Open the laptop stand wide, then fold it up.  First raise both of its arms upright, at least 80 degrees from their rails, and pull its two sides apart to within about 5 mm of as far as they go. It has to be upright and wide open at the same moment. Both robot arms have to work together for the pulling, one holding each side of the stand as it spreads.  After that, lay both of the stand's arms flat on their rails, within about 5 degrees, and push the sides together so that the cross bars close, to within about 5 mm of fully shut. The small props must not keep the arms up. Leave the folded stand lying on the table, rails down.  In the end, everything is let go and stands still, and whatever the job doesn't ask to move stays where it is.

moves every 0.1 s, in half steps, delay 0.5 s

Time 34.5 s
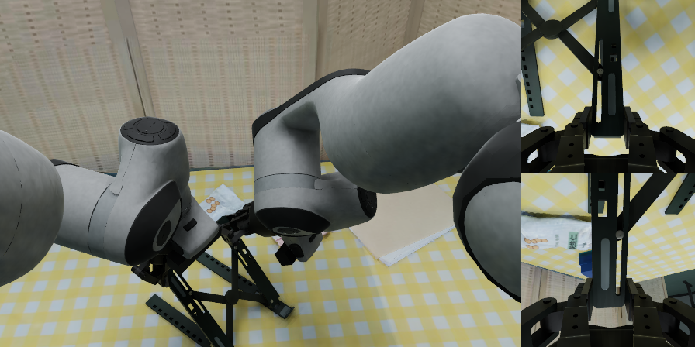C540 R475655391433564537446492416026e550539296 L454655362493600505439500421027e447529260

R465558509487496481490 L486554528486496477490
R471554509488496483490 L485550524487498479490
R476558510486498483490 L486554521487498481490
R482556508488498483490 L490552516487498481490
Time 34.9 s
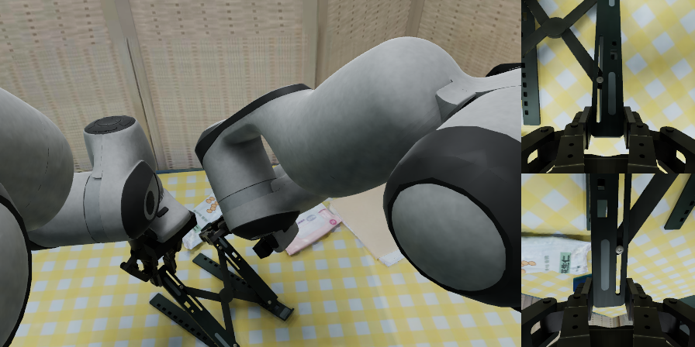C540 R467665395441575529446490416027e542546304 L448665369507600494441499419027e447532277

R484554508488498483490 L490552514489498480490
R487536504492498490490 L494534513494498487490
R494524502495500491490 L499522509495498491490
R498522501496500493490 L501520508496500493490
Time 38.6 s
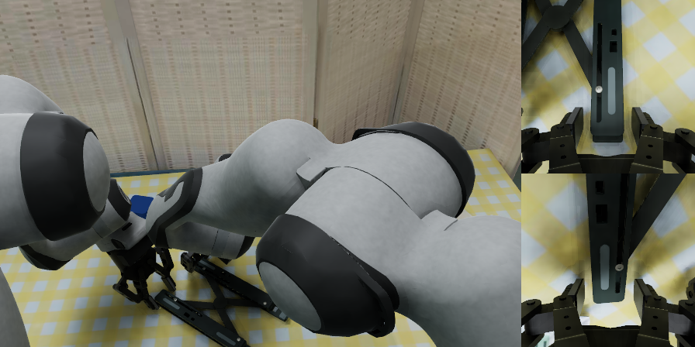C540 R458692398465593511445489418044e523565311 L443692375539588474444500417044e440551310

R551488494489498499460 L529488448510500492460
R557496494491498499460 L536496442511500494460
R536500495494498500460 L526500462507500496460
R535500493494498500467 L524500463508500498469
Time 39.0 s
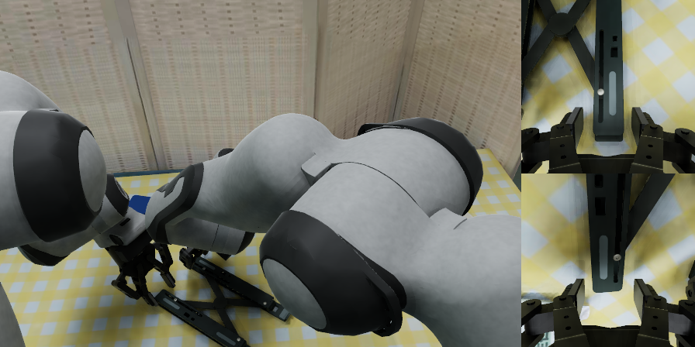C540 R460686398464593509444487418044e525562310 L444686373540588476444503417044e441547305

R542498493492500501476 L530498457509500495477
R543500496494500500485 L527500455509500495487
R535514499494498502493 L522514463511500494495
R525530494492498501500 L518528473512500492500
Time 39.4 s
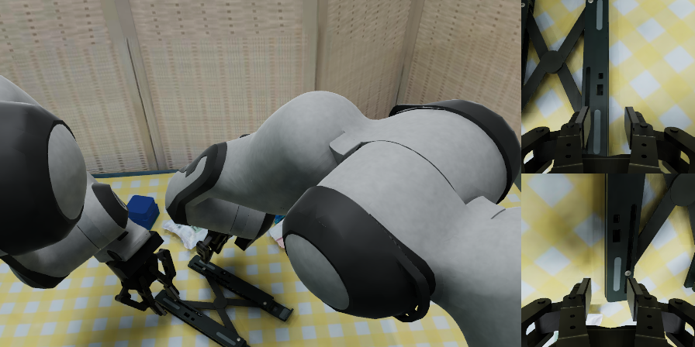C540 R469685397465593504445482418024e530558310 L449685364543588481444509417023e442542298

R520538496492500501500 L513538477509498495500
R508528504494500502500 L506532492508500498500
R486510496 L506512517
R486504488 L508504518
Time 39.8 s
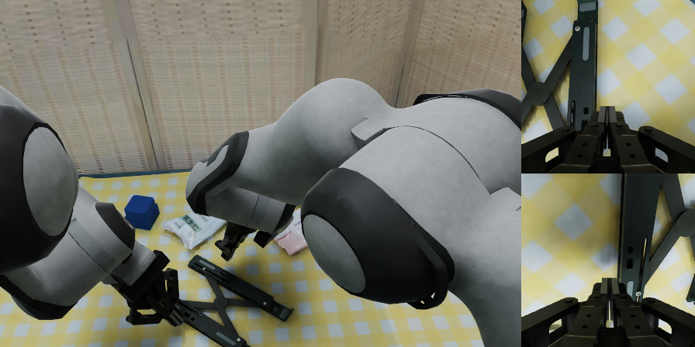C540 R477685396464593498446478419001e533557312 L454685357547587486445516418001e443539293

R485502480 L514500523
R482500477 L519502527
R481500473 L520504529
R483500474 L518502528
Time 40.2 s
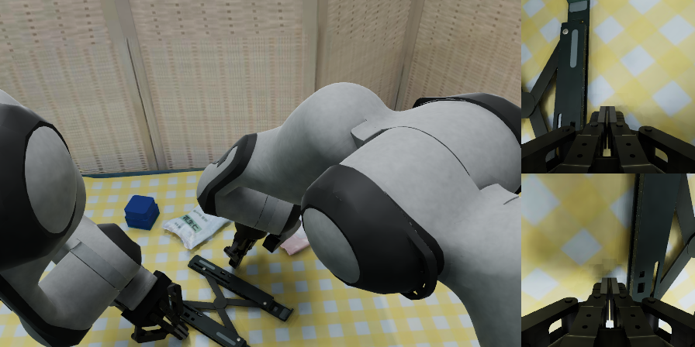C540 R479691395464593494446474420001e533559314 L457691354549587491445523419001e443540295

R491498484 L510500518
R492500488 L508502512
R492500488 L510502511
R489500485 L512502517
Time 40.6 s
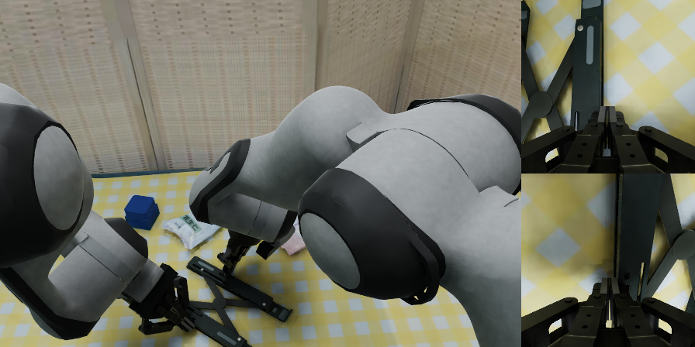C540 R475692390464593494446474420001e532558313 L460691359549587491446523419001e443541297

R489500487 L511502515
R491500490 L508502512
R492500490 L508502510
R492500488 L509500514
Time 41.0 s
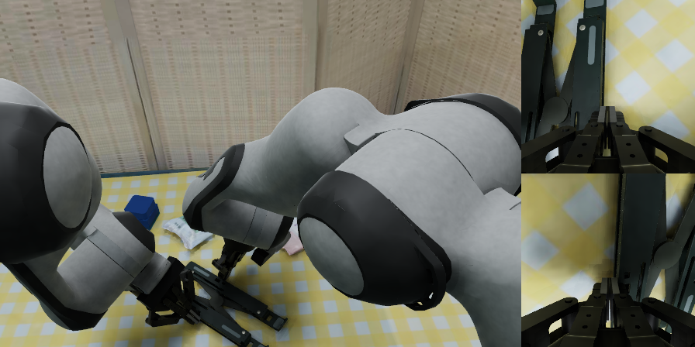C540 R473691387464593494446474420001e532557311 L462691362549587491446523419001e443542299

R493500492 L507500508
L504502505
R497500497 L503500503
R497500497 L503500503
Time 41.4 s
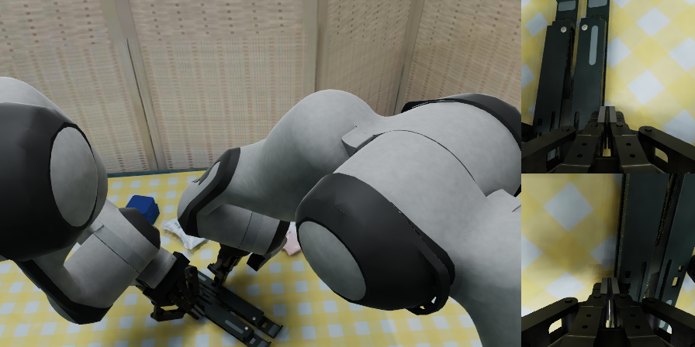C540 R472691385464593494446474420001e531557310 L463691364549587491446523419001e444543300

R497500497 L503500503
R497500497 L503500503
R497500497 L503500503
R497500497 L503500503
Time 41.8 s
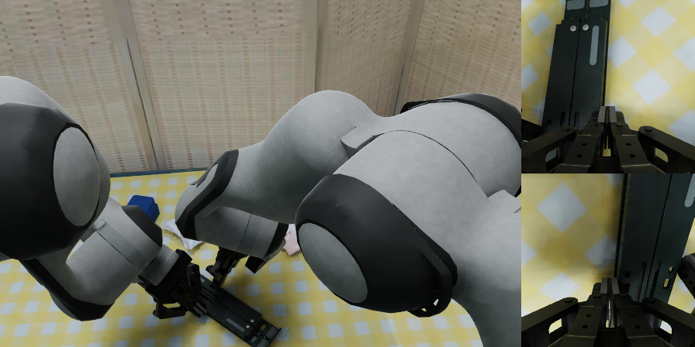C540 R471691384464593495446474420001e531556310 L464691365549587491445522419001e444543300

L501500504
L501500504
L501500504
L501500504
L501500504
L501500504
R508500510 L493498492
R516500524 L484498478
R525476538503500501514 L476472464500500500514
R533452548505500503511 L469448456500500500511
R531420543506500506540 L471416457500500500540
R530406539506500506540 L473408456498500501540
R527408531506500506540 L479408463498500501540
R523414524506500506540 L482410470500500500540
R515454514505500503540 L489450480500500500540
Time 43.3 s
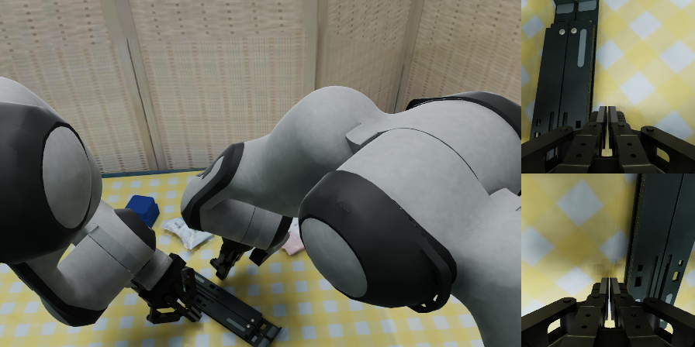C540 R475684391461592496447474420012e535553309 L460684360549586491446523419013e444538291

R513490506502500499533 L494488487498500501532
R508512506501500496525 L498514492498500501524
R505506509501500497516 L497508497500500500515
R506498511502502499508 L497500497500500500507
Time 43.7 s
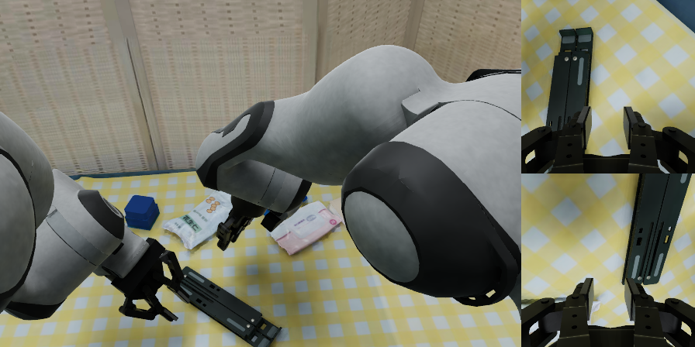C540 R478665396456590499448474418041e541548306 L456665354550586492446523419042e444532277

R507500508 L498500494
R509500508 L498500494
R507500508 L498500494
R507500508 L496500495
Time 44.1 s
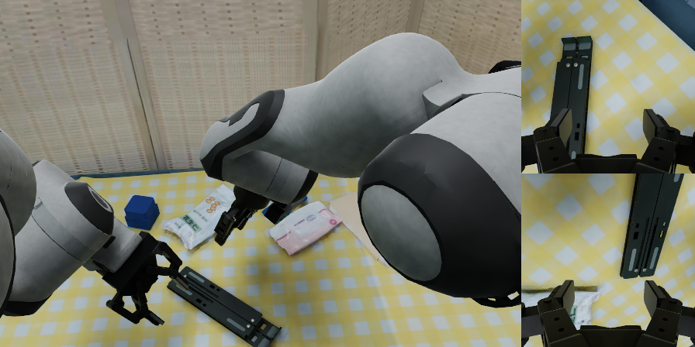C540 R478665396456590499449474418070e542546305 L456665354550586491446523419071e445531273

R507500508 L496500495
R507500508 L497500497
R507500508 L499500496
R506500504 L499500496
R503500503 L499500496
L499500496
L499500496
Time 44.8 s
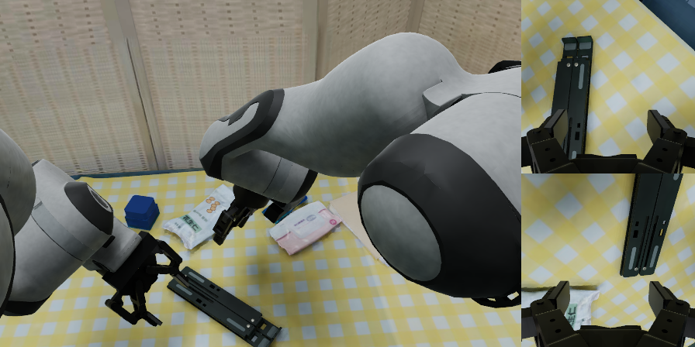C540 R479665396456590499448474419070e542546305 L456665354550586491446523419071e445531273

L497500497
hold
hold
hold
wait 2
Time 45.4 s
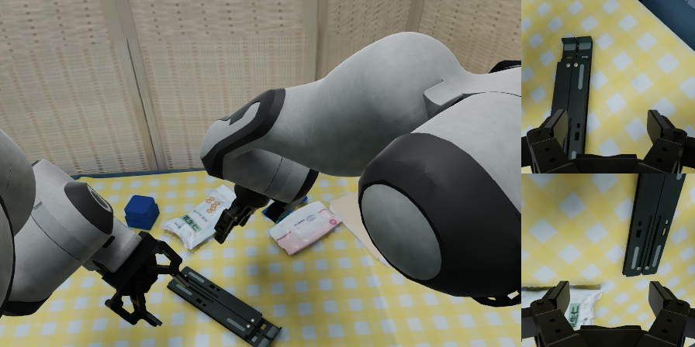C540 R479665396456590500448475418070e542546305 L456665353550586491446523419071e445531273

hold
hold
hold
hold
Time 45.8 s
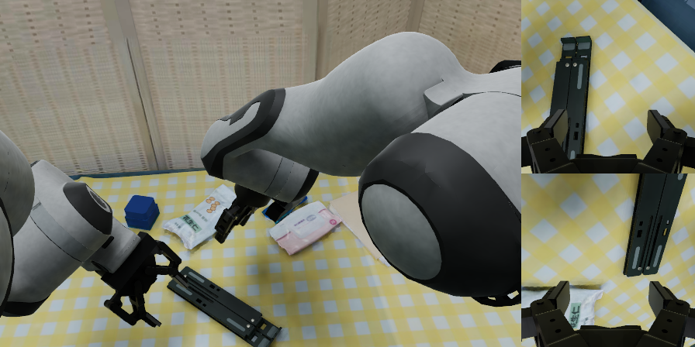C540 R479665397457590500448475418070e542546305 L456665353550586491446522419071e445531273

done
